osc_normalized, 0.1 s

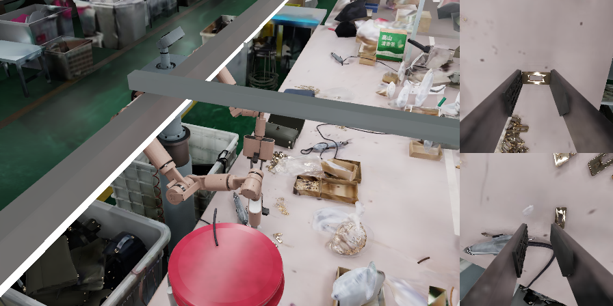R 536 -307 56, -5 22 -97, 28 -93 -23, 29. L 438 36 58, 1 -22 -98, -100 -4 0, 38. Camera 872 -1534 1286, -28 78 -56, 94 34 0

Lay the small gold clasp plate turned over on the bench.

[0.004, -0.005, -0.002, -0.019, -0.009, -0.001, 0.31, 0.006, 0.002, 0.008, 0.012, -0.012, -0.005, 0.22]
